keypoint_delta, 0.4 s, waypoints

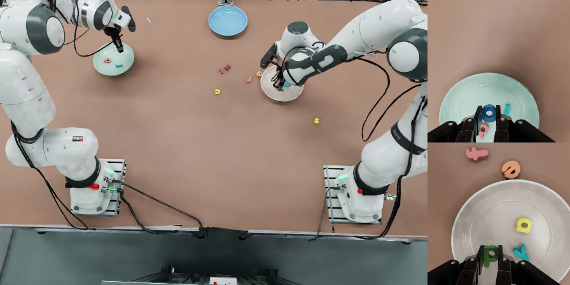R 287 1127 715, 2 100 -2, 58 0 81, 23. L -450 1090 904, -5 100 -1, 42 1 -91, 24. Camera 1174, -1 93 37, 100 1 0

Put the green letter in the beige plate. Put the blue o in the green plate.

R498525502509501522484500485 L465553510503500524523501481
